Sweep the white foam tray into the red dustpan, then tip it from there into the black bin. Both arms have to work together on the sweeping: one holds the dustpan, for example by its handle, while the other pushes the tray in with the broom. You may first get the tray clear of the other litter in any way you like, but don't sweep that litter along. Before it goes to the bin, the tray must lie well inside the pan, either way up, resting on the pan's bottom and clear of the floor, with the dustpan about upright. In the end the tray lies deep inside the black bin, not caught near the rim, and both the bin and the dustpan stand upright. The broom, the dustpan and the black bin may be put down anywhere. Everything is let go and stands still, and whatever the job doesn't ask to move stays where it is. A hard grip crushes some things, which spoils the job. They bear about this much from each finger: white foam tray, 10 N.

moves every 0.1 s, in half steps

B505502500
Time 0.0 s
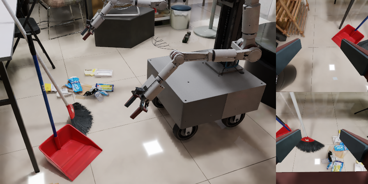C535 R411664646431569477468499595078e547621697 L493677462433570476468502595079e632623503 E500565

L502504501 B509504500
L502504501 B514505500
B517507500
B518507500
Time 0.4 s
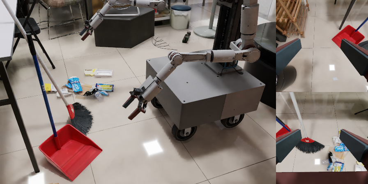C535 R409664644431569477467499595078e545621696 L491677461433570476468502595079e631623502 E500565

B518508500
B518508500
B518508500
B518508500
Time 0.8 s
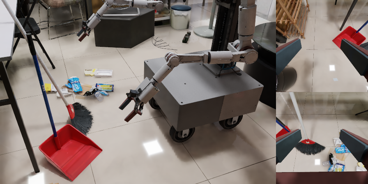C535 R405664641431569477467499595078e541621692 L487677457433570476468502595079e626623498 E500565

B518508500
B518508500
B518508500
B518508500
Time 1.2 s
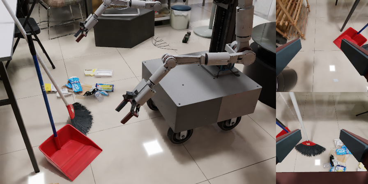C535 R401664638431569477467499595078e537621689 L483677454433570476468502595079e623623495 E500565

B518508500
B518508500
B518508500
B518508500
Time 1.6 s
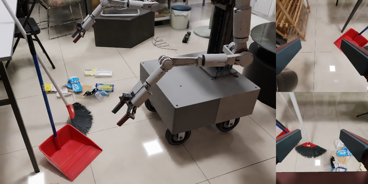C535 R397664634431569477467499595078e534621686 L479677450433570476468502595079e619623492 E500565

B518508500
B518508500
B518508500
B518508500
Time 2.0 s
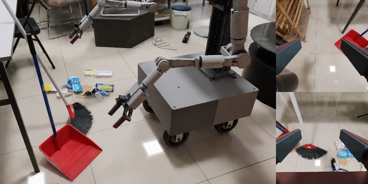C535 R393664631431569477467499595078e530621682 L475677447433570476468502595079e615623489 E500565

B518508500
B513506500
B509504500
B505502500
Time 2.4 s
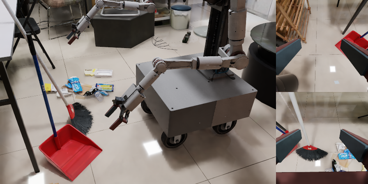C535 R390664629431569477467499595078e527621680 L473677445433570476468502595079e612623486 E500565

hold
hold
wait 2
R500506506501502498500e499500502
R498522525498508495500e498500506
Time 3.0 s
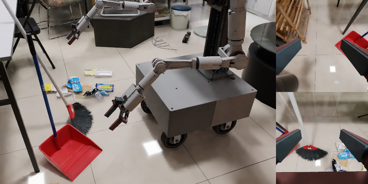C535 R390666629432569478469500595078e526621680 L472677445433570476468502595079e612623486 E500565

R497542552495516490500e497498514
R498562578495526485500e493496521
R501576600493534483500e491496525
R506588621492538480500e492494529
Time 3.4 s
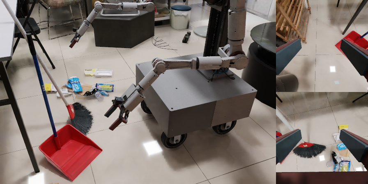C535 R390680647436576488490508599078e525620684 L472677445433570476468502595079e612623486 E500565

R512596640491546478500e488492534
R521598656491552478500e487492538
R532598668493556478500e488490540
R542596676492560480500e487488542
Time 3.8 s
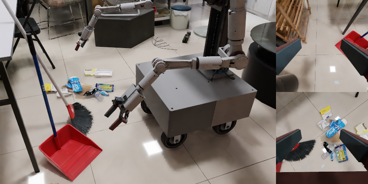C535 R396702682449586506533513593078e523618693 L472677445433570476468502595079e612623486 E500565

R554590678493562483500e489486545
R568584681495564483500e489486545
R577576680497564484500e487484544
R581564666496564488500e488484540
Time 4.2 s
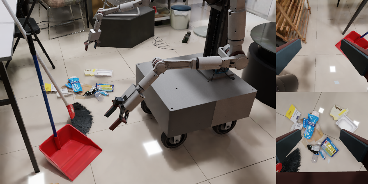C535 R411719720467591523575511565078e520615702 L472677445433570476468502595079e612623486 E500565

R585554657499562491500e490484541
R586542642501558492500e489484538
R585534625501554492500e490484535
R580526611502548494500e491484531
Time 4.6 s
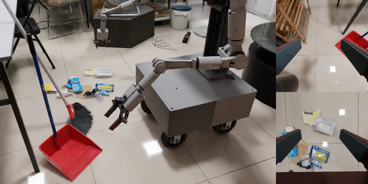C535 R430729749485593534596506527078e518612709 L472677445433570476468502595079e612623486 E500565

R569520588503540497500e497488527
R558516569503532499500e497490520
R543508551503524499500e498492516
R527504526501514498500e497494509
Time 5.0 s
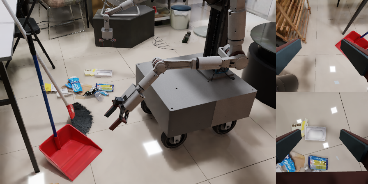C535 R440731762494592538600505505078e518610713 L472677445433570476468502595079e612623486 E500565

R509502512e499498504
hold
hold
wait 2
R500512500 L491500507
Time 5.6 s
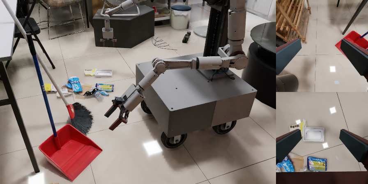C535 R442732763495592538600504504078e517610714 L472677445433570476468502595079e612623486 E500565

R501524498 L483502517499504502500
R499514497 L486500514
R501514498500500500493 L488500511
R501524498500500500493 L481500517500504500500
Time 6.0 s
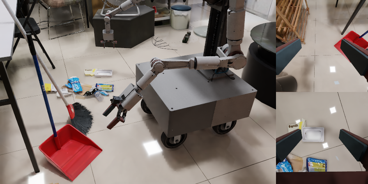C535 R443737763495592538600504504074e514609713 L469677448432570477470502595079e610623487 E500565

R501526498500500500494 L480500521501506503500
R501526498 L481500519
R501526496 L481502519499504502500
R499522497 L481502519
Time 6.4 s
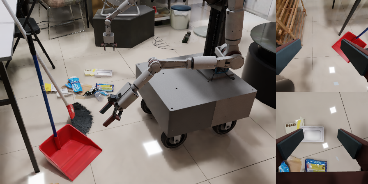C535 R443742763495592538600504504071e506607711 L465678452430569480473501596079e608624487 E500565

R503524497498502499492 L483502517500504500494
R501526498500502500492 L481500519499504502494
R499524497500502500495 L479500518499504502495
R499530497 L480506521502504501500
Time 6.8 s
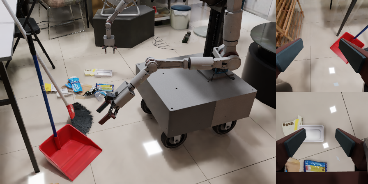C535 R443748763495592538600504503063e497604710 L461678456429568482476501597074e605626488 E500565

R504526499e525546502 L478498520501504503500e487532495
R498530499e539558505 L480504521499504502500
R498532499 L480504521499504502500
R503526499 L481502517499504502500
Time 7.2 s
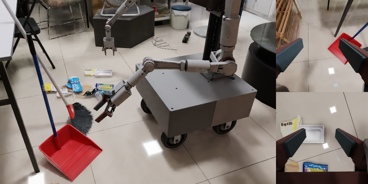C535 R443752763495592538600504503063e499611710 L458678459428567484478500598074e602631487 E500565

R503526499500500500492 L482504515499504502500
R503526497499500497492 L481500519499504502500
R499530497500500500494 L480504521499504502500
R501530498 L478504520501506503500
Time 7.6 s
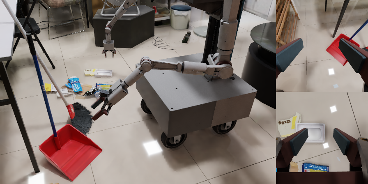C535 R442758762495593538600505503056e495613709 L454679463427566486481500598074e600635487 E500565

R501530498 L479504518
R501530498 L479502518499504502500
R501532498 L478502520
R501526498 L483502517499504502500
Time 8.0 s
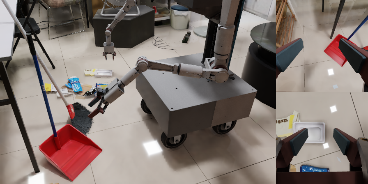C535 R442764762495592538600505503056e495619709 L449679468425566488484500599074e595641487 E500565

R501526498500500500492 L483502517499504502493
R503528499500500500492 L481502519499504502493
R503530499500500500495 L478502520501504503495
R501530498 L479504518499504502500
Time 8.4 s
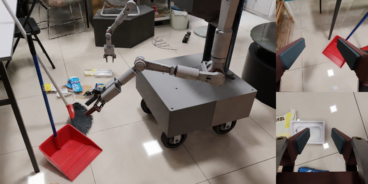C535 R442769762495592538600505503048e495624709 L445679471424565490487499599067e592645487 E500565

R501532498 L478504520499504502500
R501532498 L480502521501504503500
R501530498 L479502518499506502500
R501524498 L482502515
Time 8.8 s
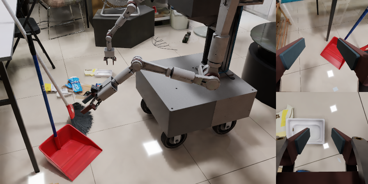C535 R443775761495592538600505503048e495630709 L440679476423564493491499600067e588650486 E500565

R501522498500502500495 L481500517499504502500
R500522500500502500495 L480502521
R500524500 L480504521501504503500
R502524501 L480504521
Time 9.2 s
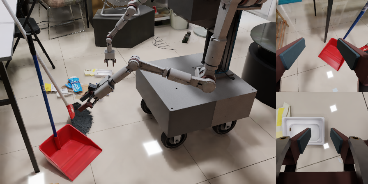C535 R443780762495592538600505502043e495634709 L436679480422563495493499600067e584654487 E500565

R503522499 L479504516499504502500
R501522498 L477502522
R501522498 L481502519499504502500
R501520498 L483502519
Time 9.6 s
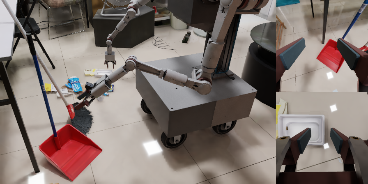C535 R443784761495592538600505502043e495638709 L432680484421561497496499600067e580656487 E500565

R498514499 L485502514499504502494
R500510500 L485500514499504502494
R500508500 L485502512
R500506500 L487502512500504500500
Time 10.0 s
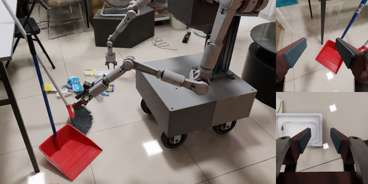C535 R444786761496592538600504501043e495640708 L429680487421561499498499600062e577657487 E500565

R498506499 L490502511e491502488
R498506499 L490500509
R500506500 L491500507499502502500
R500506500 L492502506
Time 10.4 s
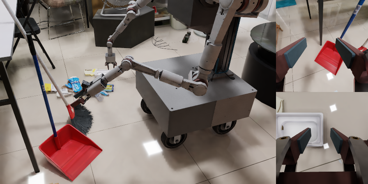C535 R444787761495592538600505501043e494641708 L427680489420561500500499600062e576658487 E500565

L494502506
R499504502 L494502506
R500504500 L494500506500502500500
R500504500 L494502506e496500488
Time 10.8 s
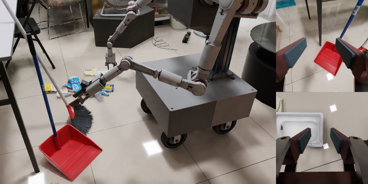C535 R444788761495592538600504502043e494642707 L426680490420560501501499600062e574658487 E500565

R500502500 L496500505
L497502503
L494502504501502503500
L494502506
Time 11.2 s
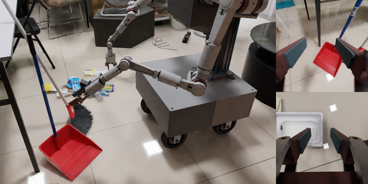C535 R444788761495592538600504502043e494642707 L425680491420560502502499600062e574657486 E500565

L494502504
L494502506
L494500506500502500500
L495500507
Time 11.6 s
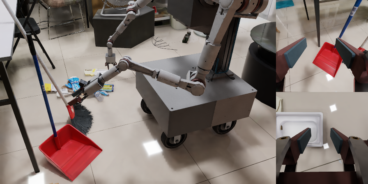C535 R444788761495592538600504502043e494642707 L424681493420560503502498600062e573657486 E500565

hold
hold
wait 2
R500504500
R499506502
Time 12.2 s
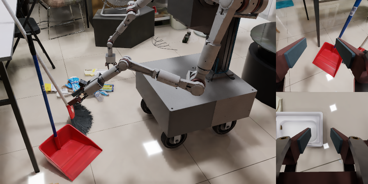C535 R444788761495592538600505502043e494642707 L423681493420560503503498600062e572657486 E500565

R501510504
R499514504
R501518504
R501520504
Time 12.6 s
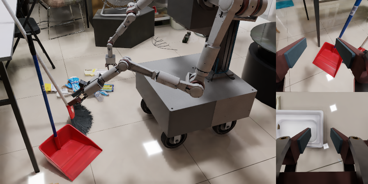C535 R444791762495592538600504502043e494645707 L423681493420560503503499600062e572660486 E500565

R500522506
R500522506 L500496500
R501522504 L500496500e490518486
R500522506 L500494500e491516484
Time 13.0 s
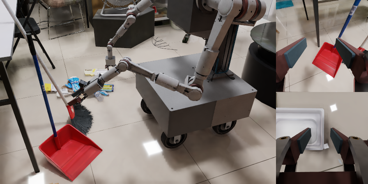C535 R443795762495592538600504502043e494649708 L423682493420559503503499600062e570664485 E500565

R500520506 L500492500
R501516504 L500492500
R501510503 L500492500
R499508502 L501492498
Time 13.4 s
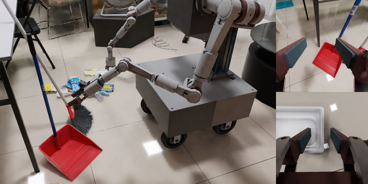C535 R444798763495593538600505502043e494652708 L423682493420559503503499600062e569666484 E500565

R499504502500500500464 L500492500
R500502500500500500464 L500496500
R500502500500502500477 L500496500
hold
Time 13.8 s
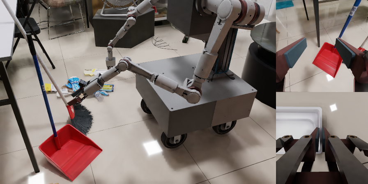C535 R444798764495592538600504501005e494653708 L423681493420559503503499600062e569666484 E500565

hold
hold
hold
R500496500499498502500 L494500506499502502500
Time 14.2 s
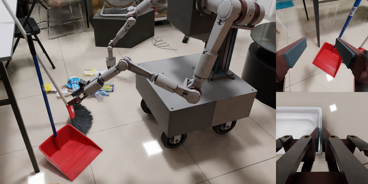C535 R444798764495592538600504502006e496654709 L423681493419559503503499600062e569666483 E500565

R500488500498496506500 L490500511
R500480500498496506500e623550543 L486500514500504500500
R496480501497496508500e592536533 L484502516
R511490498497494503500 L485502514
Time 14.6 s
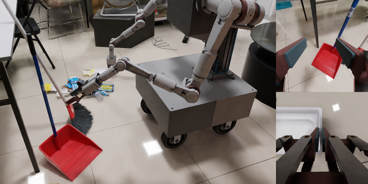C535 R444794764490592537600508505006e512659715 L420681496419559505505499600062e567665484 E500565

R506490494497494501500 L486502514499502502500
R505492493497496501500 L487500512
R501496490 L494502506500502500500e493496489
R503498491497496501500 L493500508e494496487
